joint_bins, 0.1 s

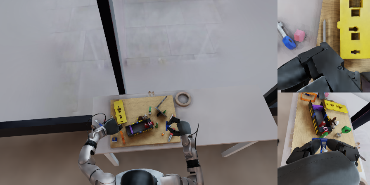R joints -1 -42 -2 -10 -3 6 7, 308 -182 149, 30 75 -59, 90 -2 44, 13, tips -11 67 124, -10 88 122, -47 34 57. L joints -44 48 -53 35 80 -28 35, 353 155 37, 25 7 -97, 19 -98 -2, 11, tips 22 69 118, 27 87 123, 51 33 44. Camera -41 -21 1173, 49 0 -87, -3 -100 -2

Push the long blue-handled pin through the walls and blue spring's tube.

128 128 128 128 128 128 128 0 128 128 128 128 128 128 128 128 128 127 134 131 119 124 124 121 0 128 128 128 128 128 128 128 128 128
